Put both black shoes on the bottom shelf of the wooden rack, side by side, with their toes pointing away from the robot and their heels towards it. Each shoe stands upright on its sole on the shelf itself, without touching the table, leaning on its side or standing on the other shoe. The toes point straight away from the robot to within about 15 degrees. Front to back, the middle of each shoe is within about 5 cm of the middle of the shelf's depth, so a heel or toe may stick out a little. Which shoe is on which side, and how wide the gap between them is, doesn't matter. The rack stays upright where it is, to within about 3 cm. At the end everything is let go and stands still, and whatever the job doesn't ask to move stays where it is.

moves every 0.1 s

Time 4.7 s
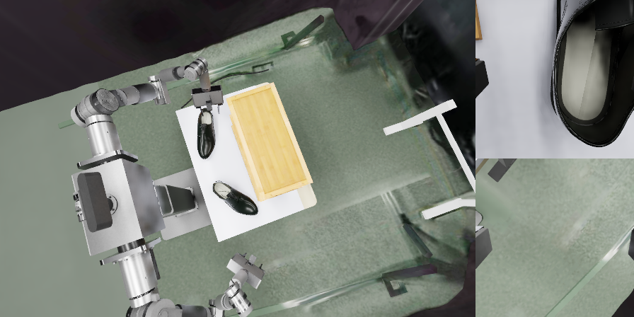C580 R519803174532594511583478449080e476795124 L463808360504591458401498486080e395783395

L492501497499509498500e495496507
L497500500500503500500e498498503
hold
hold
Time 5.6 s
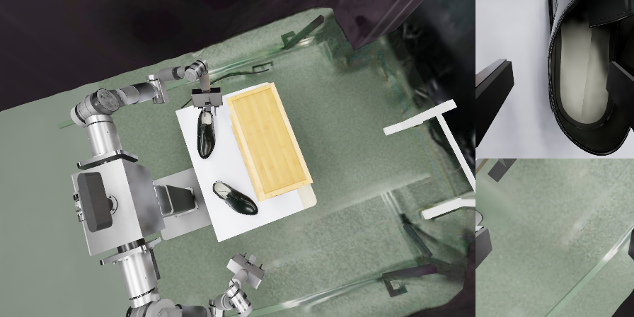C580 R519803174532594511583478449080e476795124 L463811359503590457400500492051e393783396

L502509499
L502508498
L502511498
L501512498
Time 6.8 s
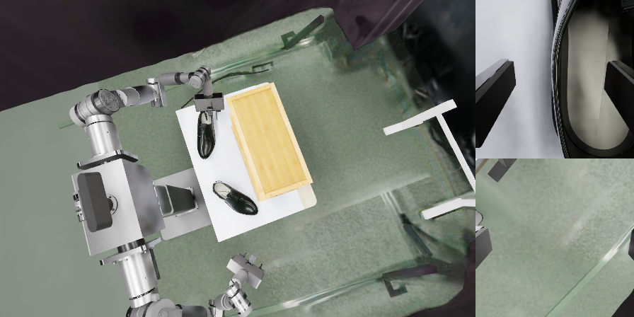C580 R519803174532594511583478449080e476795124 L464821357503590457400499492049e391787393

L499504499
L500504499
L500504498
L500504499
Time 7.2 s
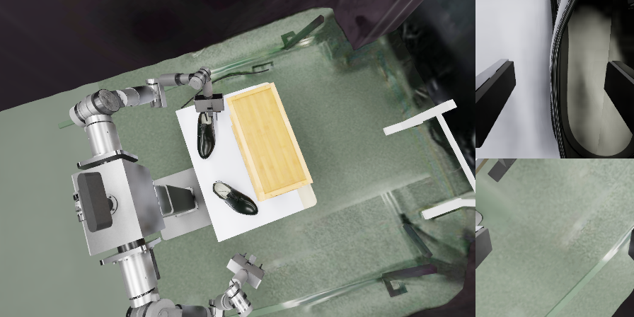C580 R519803174532594511583478449080e476795124 L464823357503590457400499492049e390787393

L500503499
L499502499
L499503499
L500503499
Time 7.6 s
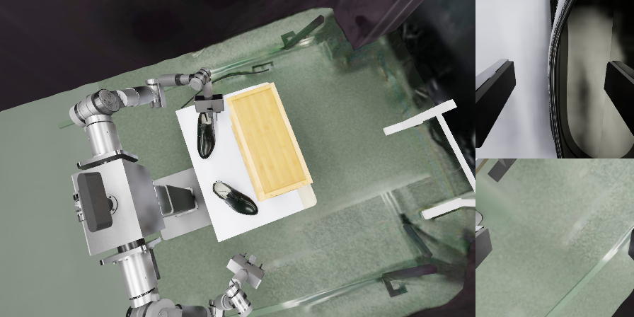C580 R519803174532594511583478449080e476795124 L463824357503590457400499492049e390788392

L500502499
L500502499
L500502499
L500502499
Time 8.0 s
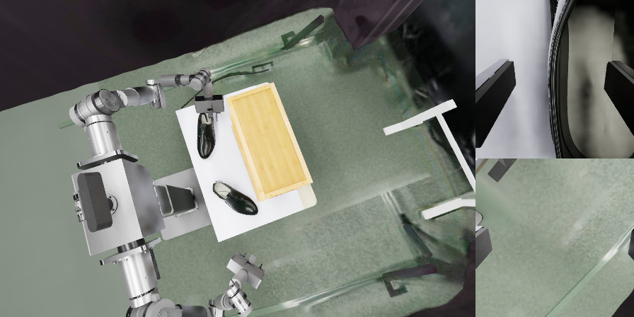C580 R519803174532594511583478449080e476795124 L464825356503590457400499492049e390788392

L500503499
L500503499
L500502499
L500502499
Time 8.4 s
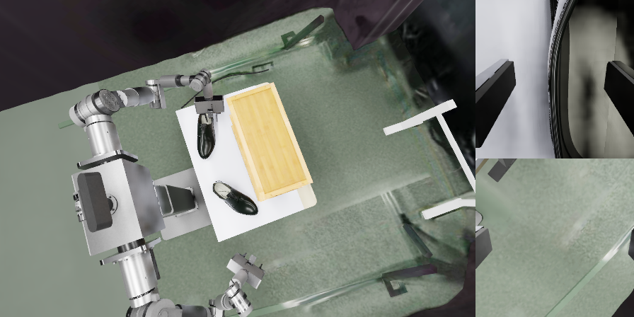C580 R519803174532594511583478449080e476795124 L464826356503590457400499492049e389789392

hold
hold
hold
hold
L500500500500500500460
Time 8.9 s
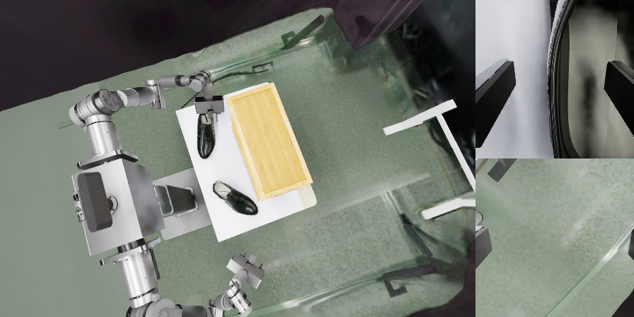C580 R519803174532594511583478449080e476795124 L464826356503590457400499492039e389789392

L500500500500500500460
L500500500500500500472
L500500500500500500488
L500500500500500500495
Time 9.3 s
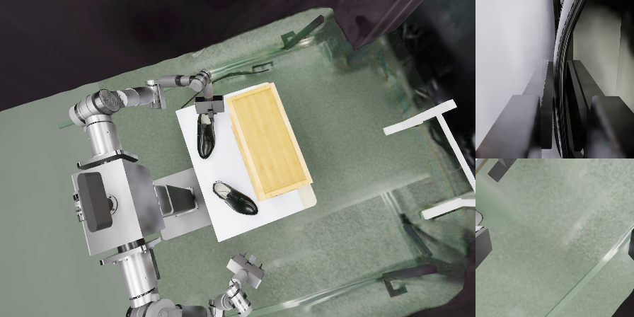C580 R519803174532594511583478449080e476795124 L464826356503590457400499492007e390789392

L500500500500500500494
L500500500500500500494
L500494500
L500488500
L501486501
L501485500
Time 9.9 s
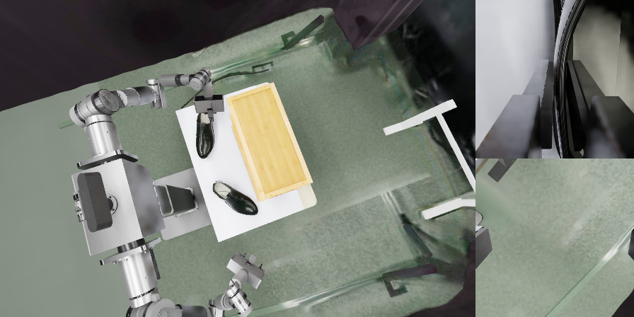C580 R519803174532594511583478449080e476795124 L463822356502591458400499493007e391788392

L501485500
L501486501
L501490501
L501495500
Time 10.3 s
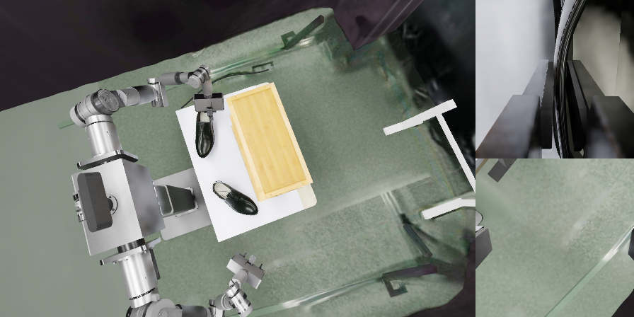C580 R519803174532594511583478449080e476795124 L464818356502591458400499493007e393786393

hold
hold
hold
L506501497500493500495
L510502494500487500495
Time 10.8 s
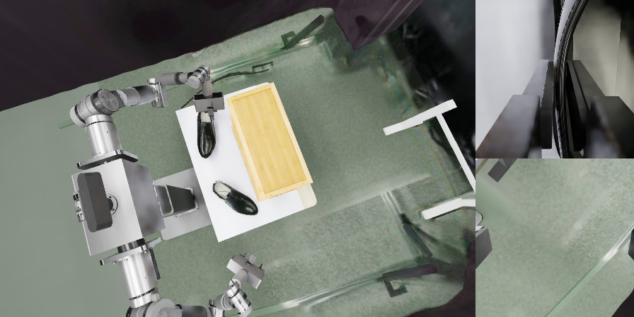C580 R519803174532594511583478449080e476795124 L465818356505591459401499485007e393787392

L510503491499487500495
L510503490500486500495
L509502489500486500495
L507501487499487499495
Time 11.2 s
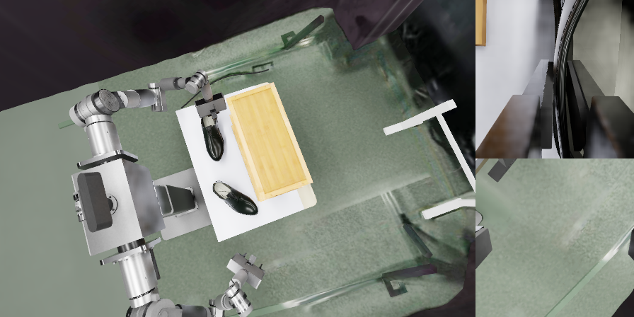C580 R519803174532594511583478449080e476795124 L470818352515591461407499463007e392791387

L507501487500486499495
L506501487500486500495
L506501485499487500495
L506501485499487500495
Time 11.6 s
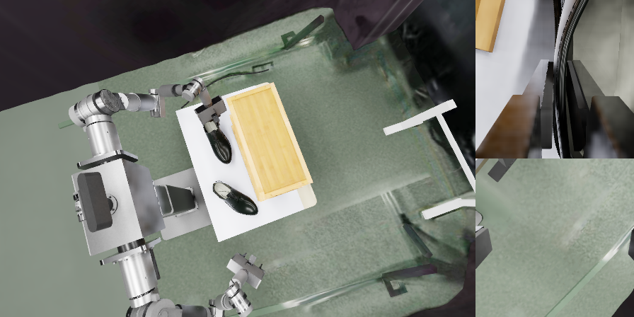C580 R519803174532594511583478449080e476795124 L472819347523591465417499444007e392796381

L506500486500487500495
L506500486500487500495
L506500485499487500495
L506501485499487500495
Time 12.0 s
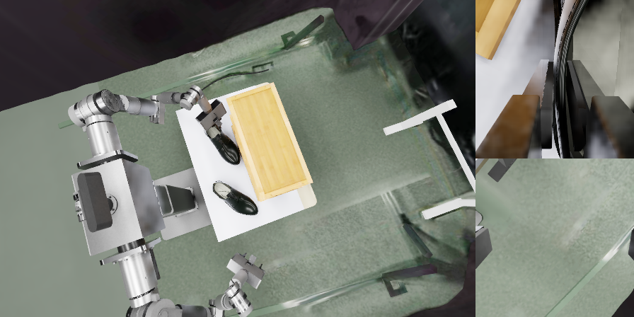C580 R519803174532594511583478449080e476795124 L475819342530591471431499427007e393800371

L506501486500486499495e504512470
L506500485500486499495e510519439
L506499481498487500495e515519408
L508498476496486499495e511509424
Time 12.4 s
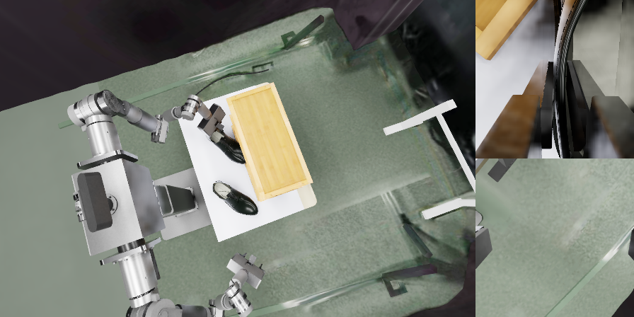C580 R519803174532594511583478449080e476795124 L478819338536591480449501414007e397806346

L508499479497486499495
L507500481498486500495
L507500485499486500495
L507500485499486500495e498501498
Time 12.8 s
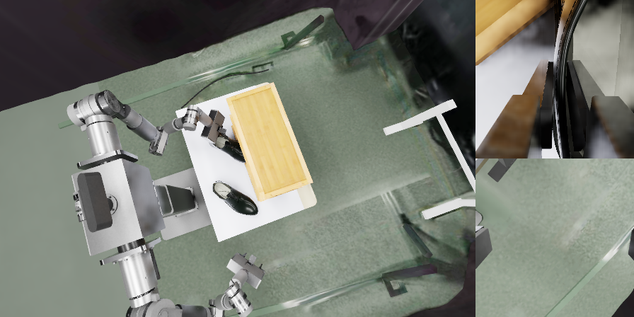C580 R519803174532594511583478449080e476795124 L481819331540591487470499405007e398807332

L507500485500486500495e499501505
L507501490502487500495
L508501489500487500495
L508501487499486500495e504499497
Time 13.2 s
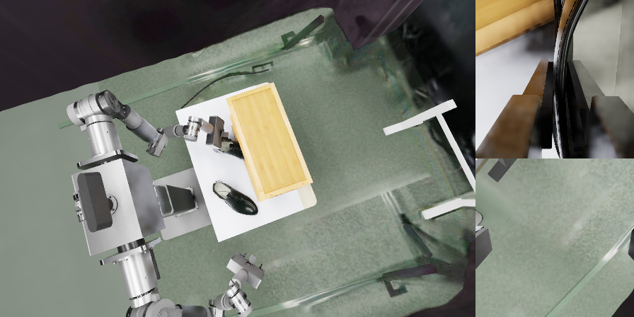C580 R519803174532594511583478449080e476795124 L485819327542591496492499400007e399807329

L509501487500486500495e506498504
L509501492501487500495
L510500491500486500495
L511500490500486500495e512495500
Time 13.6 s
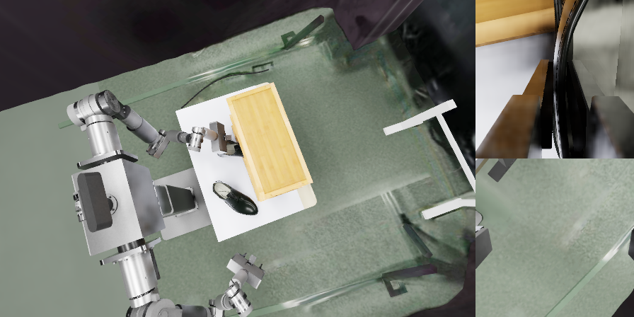C580 R519803174532594511583478449080e476795124 L489820323541591506516499401007e402806327

L512500491500486500495e514494508
L512500497501488500495
L508499497500493499495
L507499496500494499495e510495511
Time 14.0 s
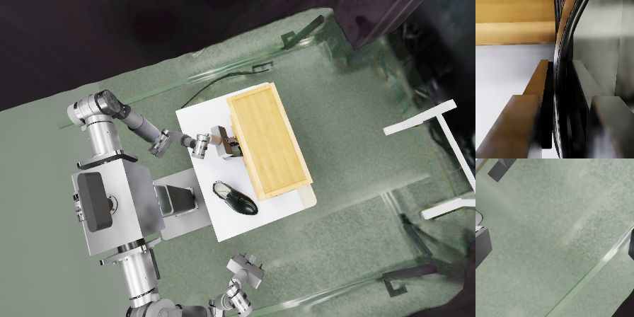C580 R519803174532594511583478449080e476795124 L493820320540591512531499405007e407804327

L509501497500492500495e514493516
L510500501502492500495
L509499500501492500495
L507499498500495500495e511493511
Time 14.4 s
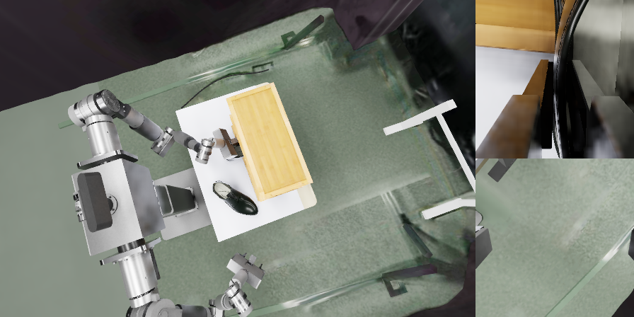C580 R519803174532594511583478449080e476795124 L496821320538591518542500409007e411801330

L504499498e510494520
L503499503501499499495
L504500503
L505501502e507495514
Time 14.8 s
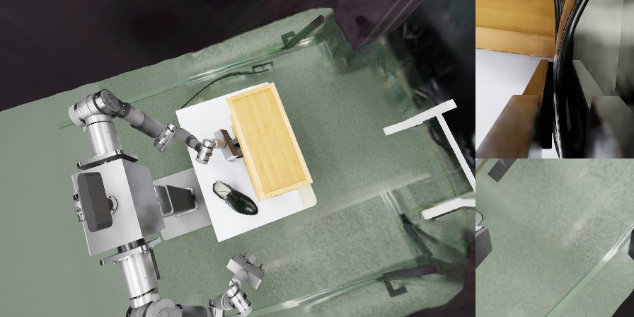C580 R519803174532594511583478449080e476795124 L497821319538591518544499410007e414800335

L505501502e508494518
L506500505
L505500503
L504501502
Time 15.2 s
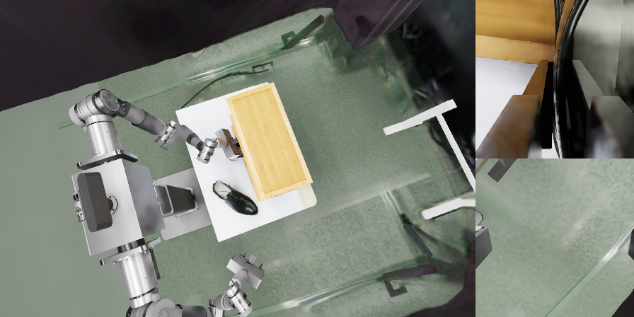C580 R519803174532594511583478449080e476795124 L499822321538591518544500410007e416798339

L503501501e506495511
L503500501e506494513
L504499504
L503500502
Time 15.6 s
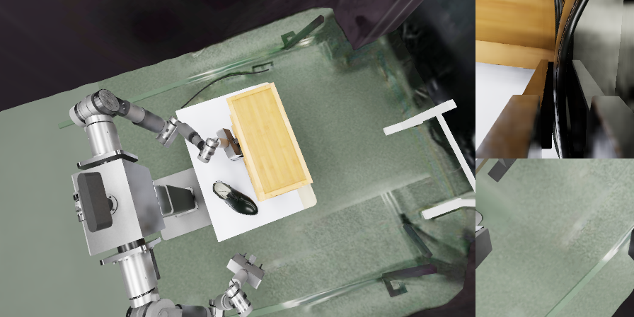C580 R519803174532594511583478449080e476795124 L501822321538591518544500410007e417797342

L502501501
L502501501
L502501501e504497507
L501502500e504496508
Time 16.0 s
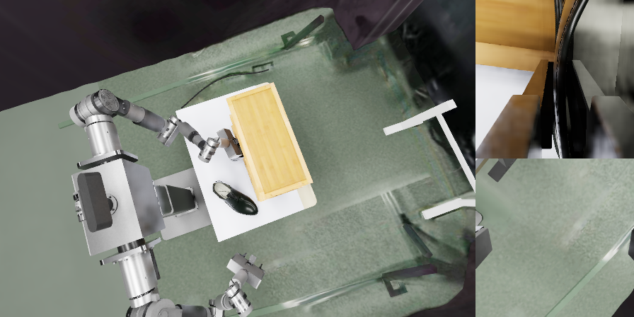C580 R519803174532594511583478449080e476795124 L501823321538591518544499410007e418796343

L502501502
L501502501
L501502501500500501495
L501502501
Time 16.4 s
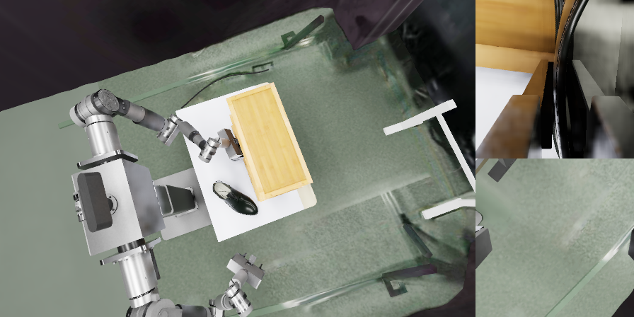C580 R519803174532594511583478449080e476795124 L502823321537591518543500410007e418796344

L502501501
L501502500
hold
hold
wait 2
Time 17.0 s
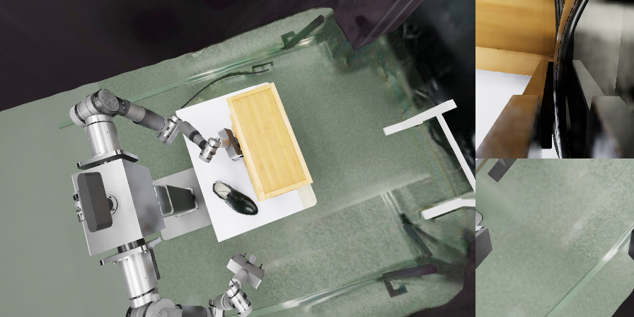C580 R519803174532594511583478449080e476795124 L502823321537591518543500410007e418796345

L500500500500500500540
L500500500500500500540
L500500501500500500525
hold
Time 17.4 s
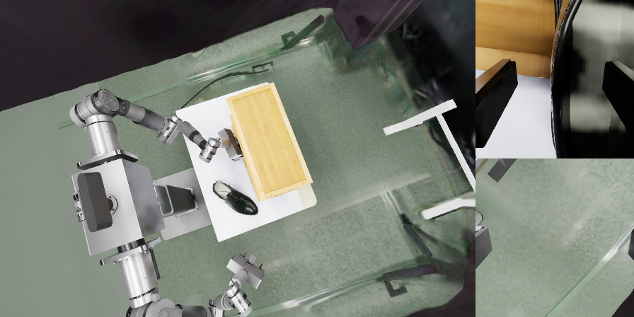C580 R519803174532594511583478449080e476795124 L502823321538591518543500410048e418796345

hold
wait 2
L501498500502500495500
L502496500503500489500
L500498500503500488500
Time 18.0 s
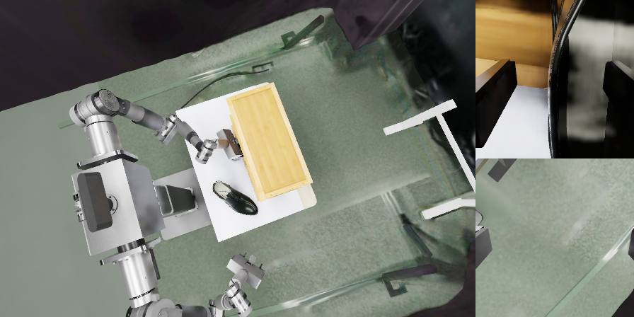C580 R519803174532594511583478449080e476795124 L504822321547586521544498410048e414798346

L498500501504500488500
L498499501504500488500e474517496
L498500501504501489500e471518491
L494498497502500492500
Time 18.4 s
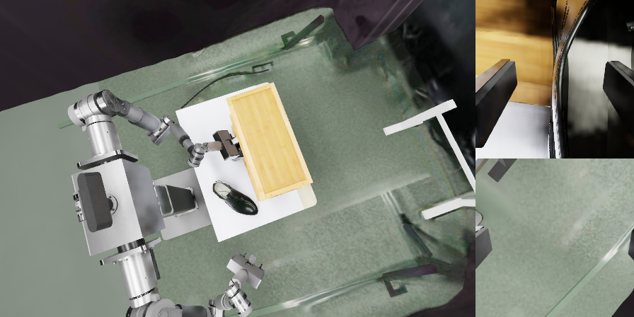C580 R519803174532594511583478449080e476795124 L504820322562574525543495410048e404804345

L491493496502500495500
L492490496502500495500e485509486
L492490496501500495500e481511481
L494497495
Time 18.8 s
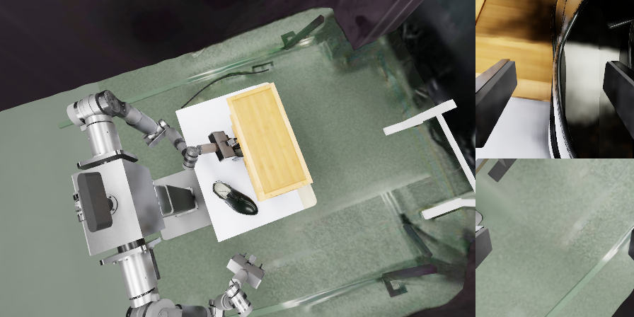C580 R519803174532594511583478449080e476795124 L501816321567569527543494410048e399808341

L494496497
L491491497501500499500e491505485
L491490495e489506481
L490493493
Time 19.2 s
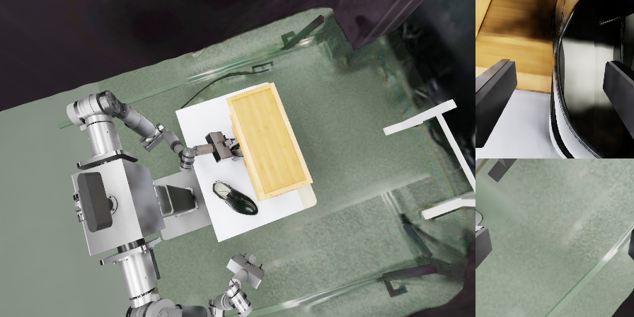C580 R519803174532594511583478449080e476795124 L497813319568568528543494410048e396809336

L492492495
L492492496
L491491496499500501500e497501483
L491490495499501503500e499500480
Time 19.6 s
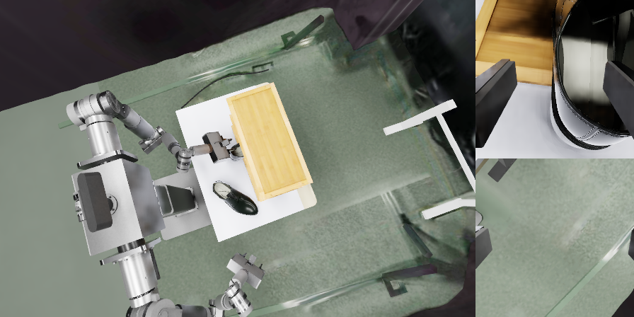C580 R519803174532594511583478449080e476795124 L494809318567569528542495410048e396809332

L490491494498500503500
L493491496498500502500
L498495498
L500498499
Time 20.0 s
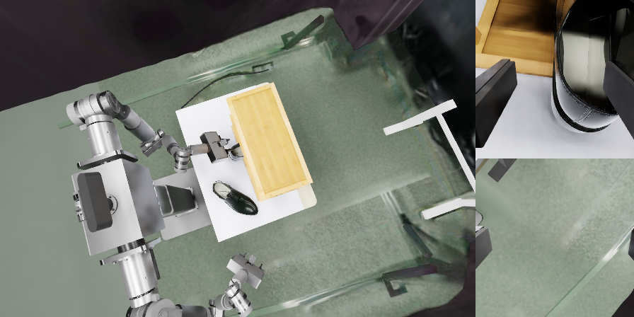C580 R519803174532594511583478449080e476795124 L491806317565571527543494410048e397808328

hold
hold
L500498514502497502500e503499500
L495493547507492507500e512495500
L485487578511486513500e521490500
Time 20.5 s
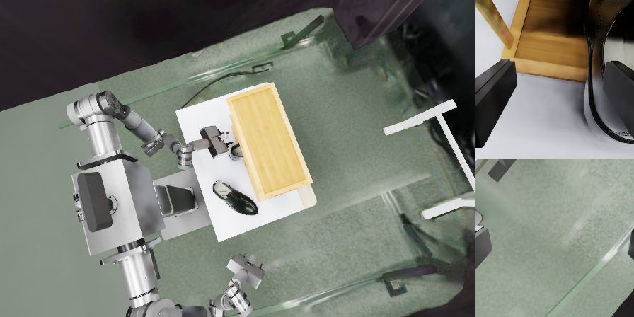C580 R519803174532594511583478449080e476795124 L488805331556574537550506413048e400807328

L472485588509482517500e527486499
L462486577504483519500e527485498
L461489554499486518500e524486497
L474493528498491511500e516490498
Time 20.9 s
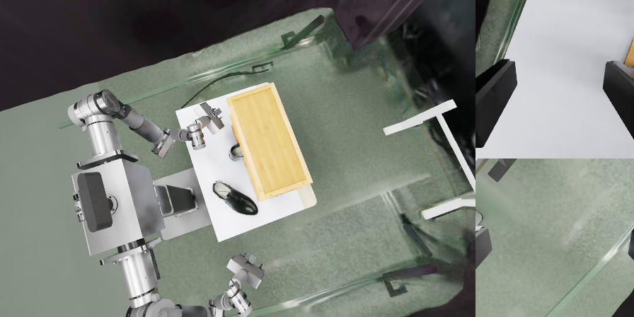C580 R519803174532594511583478449080e476795124 L473800359525583550563526427048e410802327

L492496509499497503500e506496499
hold
hold
hold
hold
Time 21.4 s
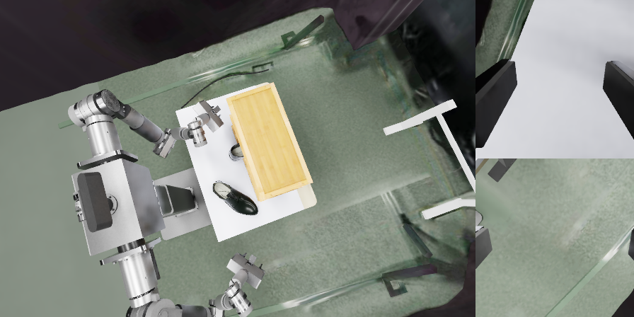C580 R519803174532594511583478449080e476795125 L471800361523583550563527427048e411801327

R499500506501501500468
R497500512502502501468
R496500514502502501487
R496499514502503501500e507496501
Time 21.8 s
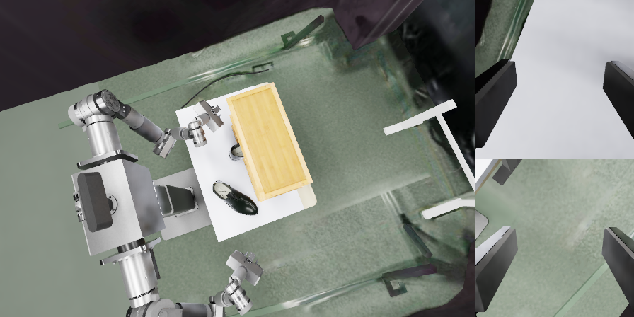C580 R517804178530595512581481445049e476796128 L471800361523583550563527427048e411801327

R496499515503503501500e509494499
R498499511502502500500
R497499512502502501500
R496499514502502501500
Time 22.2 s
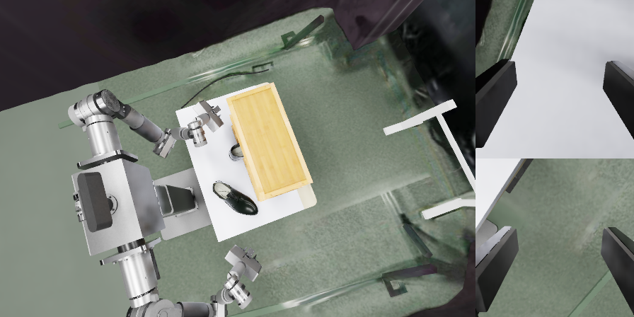C580 R516804183530594514579484441048e479795129 L471800361523583550563527427048e411801327

R496500515502503501500e507496503
R496500515502503501500e508495500
R497499512501502500500
R496499512502502501500
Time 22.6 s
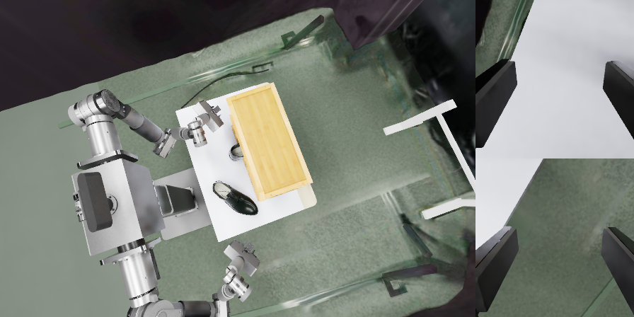C580 R514804189529594515577487437048e481794132 L472800361523583550563527427048e411801327

R495499513502503501500
R496499514502504500500e507496504
R495500515502503500500e508495501
R496500512501503500500
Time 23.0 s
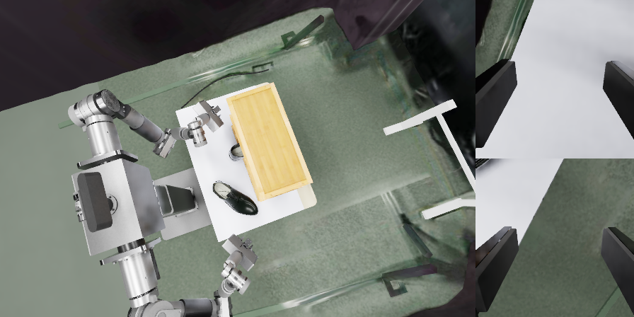C580 R512804195529594516573489432048e483794135 L472800361523583550563527427048e411801327

R496499513502503501500
R495499514502503501500
R495500513501503500500e507495506
R495500514501503500500e509494504
